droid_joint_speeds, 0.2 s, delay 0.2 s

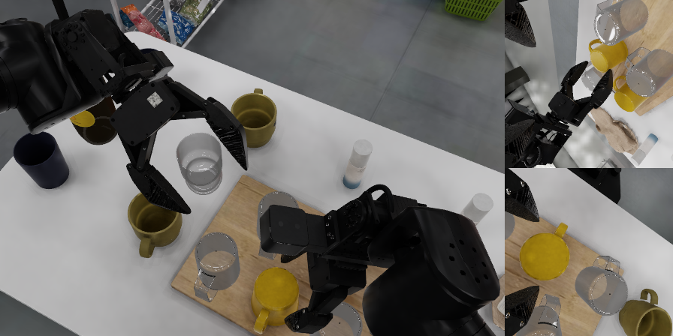R joints -56 -20 68 -89 10 30 81, 409 51 84, -22 36 -91, 87 49 -1, 84. L joints -75 55 -90 -68 -135 54 76, 430 159 257, -23 -83 -50, 67 -51 54, 92. Camera 183 -15 837, 45 24 -86, 47 -88 0

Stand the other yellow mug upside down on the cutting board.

[-0.05, -0.04, -0.04, -0.04, -0.03, 0.02, 0.07, 0.08, 0.00, 0.00, 0.00, 0.00, 0.00, 0.00, 0.00, 0.00]
